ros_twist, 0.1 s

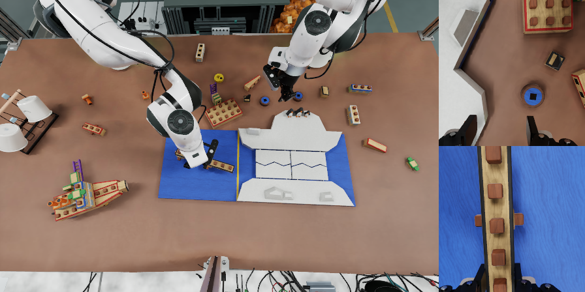R 577 -87 84, -2 -1 -100, 95 -32 -2, 32. L 323 260 165, -2 -7 -100, -91 -41 5, 58. Camera 826 30 936, -33 -2 -94, 0 100 -2

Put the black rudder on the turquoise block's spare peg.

right_twist: {linear: {x: -0.043, y: -0.048, z: 0.000}, angular: {x: -0.01, y: 0.03, z: -1.23}}
right_gripper: {position: 0.000}
left_twist: {linear: {x: -0.027, y: -0.034, z: -0.034}, angular: {x: -0.21, y: 0.16, z: 1.23}}
left_gripper: {position: 0.058}
